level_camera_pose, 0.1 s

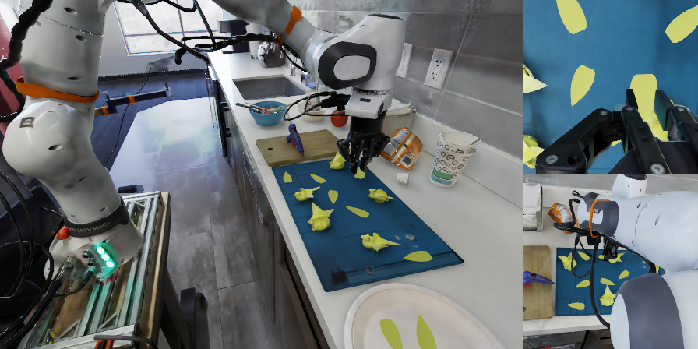R 245 371 581, 2 100 2, 98 -2 20, 24. Camera 451, -2 55 83, 100 4 0
R561593395502600502598498520024

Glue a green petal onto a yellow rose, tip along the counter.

R570595389500600500598500520000
